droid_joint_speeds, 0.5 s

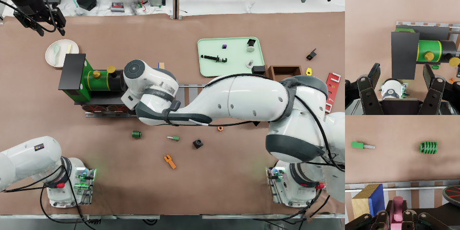R joints 76 37 -11 -84 3 122 -112, 286 135 158, 7 -2 -100, 2 100 -2, 16. L joints 24 -23 -28 -114 -10 95 -3, 445 457 456, -1 1 -100, 3 -100 -1, 70. Camera -92 21 1039, 35 1 -94, 0 -100 -1

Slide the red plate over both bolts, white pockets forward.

[-0.01, -0.01, 0.01, -0.01, 0.00, -0.01, 0.00, 0.64, 0.00, 0.00, 0.00, 0.00, 0.00, 0.00, 0.00, 0.19]
